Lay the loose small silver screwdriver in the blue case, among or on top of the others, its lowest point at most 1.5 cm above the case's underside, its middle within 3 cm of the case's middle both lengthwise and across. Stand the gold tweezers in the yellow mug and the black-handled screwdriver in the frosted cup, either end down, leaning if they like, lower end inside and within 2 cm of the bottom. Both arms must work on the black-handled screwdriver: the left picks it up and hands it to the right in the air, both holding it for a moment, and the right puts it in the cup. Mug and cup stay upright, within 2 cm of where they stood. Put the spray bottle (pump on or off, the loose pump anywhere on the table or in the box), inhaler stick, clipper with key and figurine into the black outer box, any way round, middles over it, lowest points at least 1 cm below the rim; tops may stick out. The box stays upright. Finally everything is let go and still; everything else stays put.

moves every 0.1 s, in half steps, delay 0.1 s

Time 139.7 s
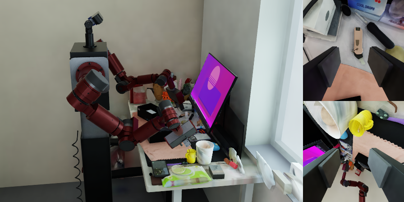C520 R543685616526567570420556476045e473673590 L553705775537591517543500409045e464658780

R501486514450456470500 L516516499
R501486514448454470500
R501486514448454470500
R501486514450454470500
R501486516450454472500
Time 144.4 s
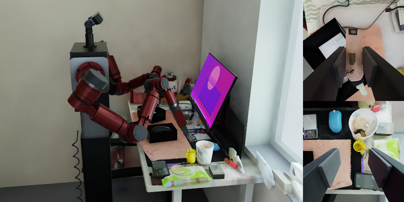C520 R544677625540591506515500401045e484662588 L509692772499591541600499505024e455662757

L463524515500448502490
L473534518500458502490e499506514
L477548518502468500490e492518524
L482562523502476500490
L487554517500486502490
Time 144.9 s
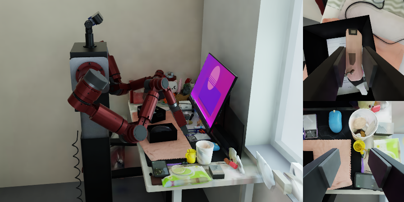C520 R544677625540591506515500401045e484662588 L500704776481591537588499547024e453663758

L491538511
L496524506
L496514504e499510520
L498506502500498500514e500508522
L500502504502500498510
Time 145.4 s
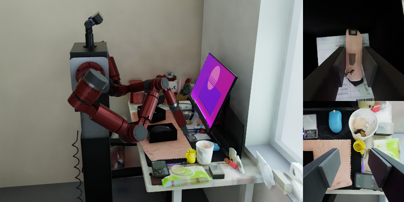C520 R544677625540591506515500401045e484662588 L499710778479591536587500549028e451666761

L502500502
hold
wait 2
L500492498
L502486496
L507466484500504500500
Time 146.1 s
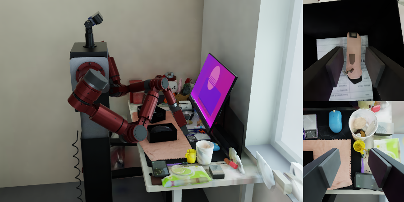C520 R544677625540591506515500401045e484662588 L499709778480591537587499549034e451666761

L510448477500508500500
L519438459502524496520
L522432443504540494520e515486489
L525446434506556494505e506496494
L529462432509568493500
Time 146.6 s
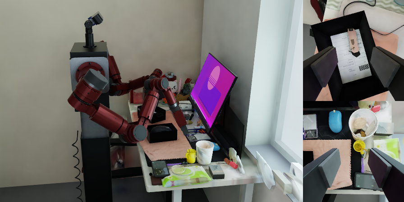C520 R544677625540591506515500401045e484662588 L503694767491590543596497526054e454663758

L531480432509572491500
L535490434511574491500
L542496441513574491500
L552500446513574489500
L559506454515574487500
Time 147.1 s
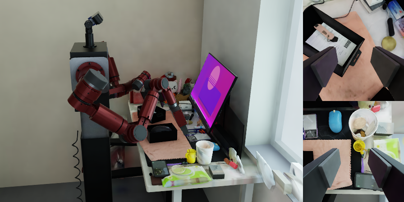C520 R544677625540591506515500401045e484662588 L516690748536584541585488449054e453666762

L563512458515574483500
L563518464518570479500e474532550
L560524468520568475500e464536554
L555536466518566475500
L554536470520566471500
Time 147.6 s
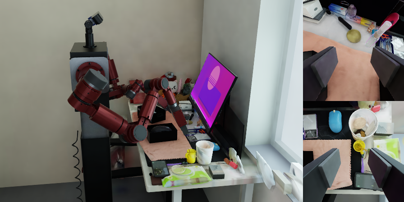C520 R544677625540591506515500401045e484662588 L532694736571568517535487407054e450671776

L554538474520562471500e470518578
L554546478518558473500
L549540485513540481500
L542532497509522487500e490504503
L524514496502510494500e483512487
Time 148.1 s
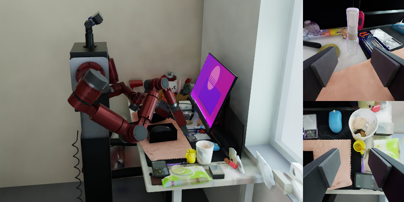C520 R544677625540591506515500401045e484662588 L549703727587547482480500402054e446673793

L502508500
hold
hold
hold
L516506499
L532514498502500498500
